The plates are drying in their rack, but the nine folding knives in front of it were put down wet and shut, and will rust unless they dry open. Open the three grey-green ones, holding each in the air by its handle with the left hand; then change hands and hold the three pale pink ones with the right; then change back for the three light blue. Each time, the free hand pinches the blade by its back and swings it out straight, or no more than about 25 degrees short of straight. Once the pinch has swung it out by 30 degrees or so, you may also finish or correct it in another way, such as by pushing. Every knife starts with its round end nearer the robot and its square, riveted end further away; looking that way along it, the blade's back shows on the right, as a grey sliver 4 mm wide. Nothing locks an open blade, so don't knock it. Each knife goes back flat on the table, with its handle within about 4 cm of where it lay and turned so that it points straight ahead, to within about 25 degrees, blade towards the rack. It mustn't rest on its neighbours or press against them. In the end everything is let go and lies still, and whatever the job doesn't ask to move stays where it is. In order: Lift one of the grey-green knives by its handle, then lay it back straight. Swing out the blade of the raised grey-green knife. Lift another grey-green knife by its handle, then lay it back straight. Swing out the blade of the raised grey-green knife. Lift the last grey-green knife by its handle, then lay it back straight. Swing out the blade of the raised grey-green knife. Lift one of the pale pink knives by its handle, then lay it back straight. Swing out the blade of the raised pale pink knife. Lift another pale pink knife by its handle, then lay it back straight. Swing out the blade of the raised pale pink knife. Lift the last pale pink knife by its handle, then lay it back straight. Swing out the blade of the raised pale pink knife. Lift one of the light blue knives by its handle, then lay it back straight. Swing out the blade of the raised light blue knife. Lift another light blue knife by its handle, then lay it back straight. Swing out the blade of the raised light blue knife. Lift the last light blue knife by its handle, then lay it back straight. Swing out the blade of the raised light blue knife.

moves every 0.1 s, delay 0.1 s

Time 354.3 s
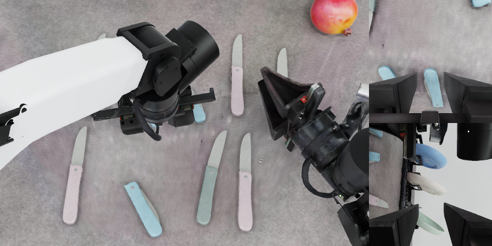C565 R530646334444504583499400504034 L493675329496599517402500481035

R496495499
R497495499
R497495498
R497495498
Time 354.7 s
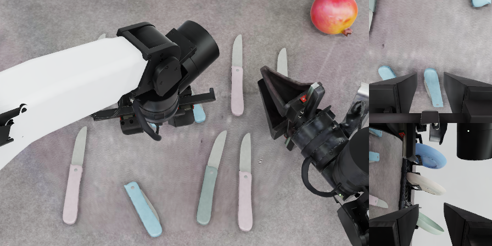C565 R530646334444504583499400504034 L493675329496599517402500481035

R497494498
R497494498
R497495498
R497496498
R497496498
R497496498
R496496498
R497495498
R497495498
R497495498
R497495498
R497495498
R497495498
R497495498
R497495498
R497495498
R497495498
R497495498
R497495498
R497495498
R497495498 L500503500
R497496499 L500506500
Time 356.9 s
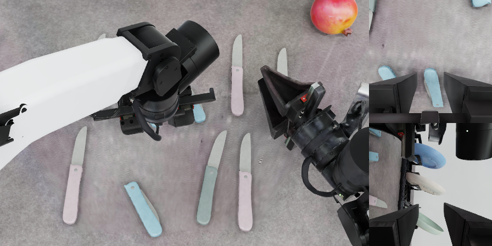C565 R530646334444503583499400503034 L493676329496599516402499481035

R498497499 L501505501
R499498499 L502505502
R498498499 L502506502
R498498499 L501506501
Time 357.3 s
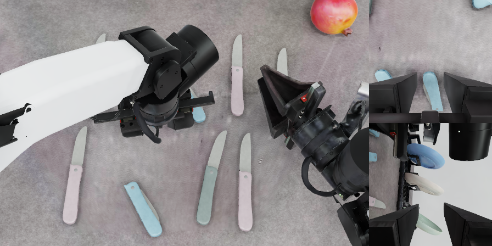C565 R530645334444502583500400503034 L492678329496599516402499481035

R498498499 L501504501
R498498499 L502503502
R498499499 L502502502
L501501502
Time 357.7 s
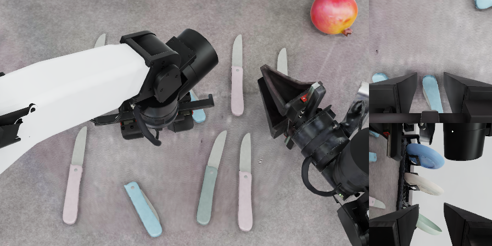C565 R530645334444502583500400503034 L492679329496599516402499481035

R499498499
R499498499
R499498499
R498499499
R498499499
hold
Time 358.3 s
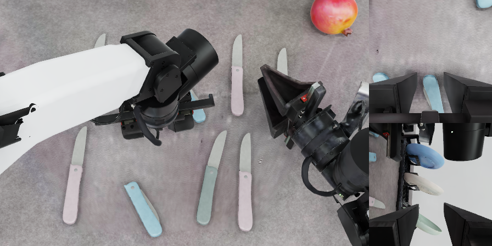C565 R530645334444502583500400502034 L493679329496599516402499481035

hold
R499499499
R498499499
R498499499
hold
R499498499
R498498499
R498499499
hold
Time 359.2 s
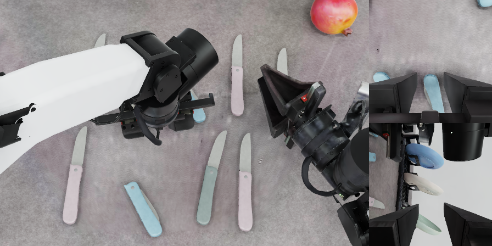C565 R530645334444502583500400502034 L493679329496599517402500481035

hold
R499500499500500499482 L500500500500500500465
R499500499500500499482 L500500500500500500465
R500500500500500500491 L499500498499500501480
L499500498499500501482
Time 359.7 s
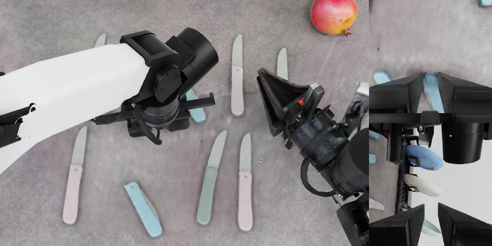C565 R529645334443502582499400502018 L493679329497598517402500481019

L500500499499500501482
L500500499500500500482
L500495498
L500491498
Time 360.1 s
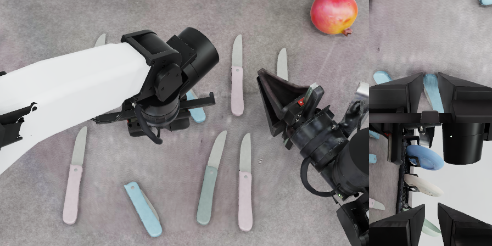C565 R529645334443502582499400502017 L493679330496598517402500481019

L500489498499505500490
L500488498500509500490
L501485498500515499490
L501482497500519499490
